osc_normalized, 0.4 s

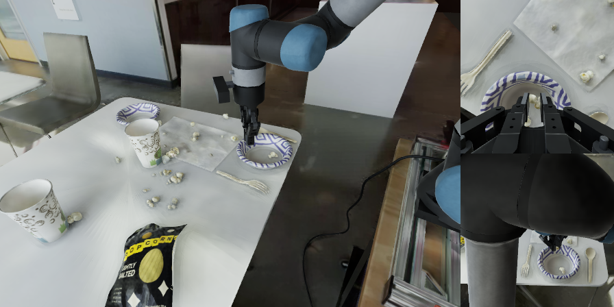R 463 51 71, 0 -1 -100, 70 -71 0, 15. Camera 173 535 457, 47 -64 -62, -83 -56 -4

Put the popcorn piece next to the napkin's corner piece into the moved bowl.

[-0.056, 0.001, -0.009, 0.000, 0.000, 0.000, 1.00]
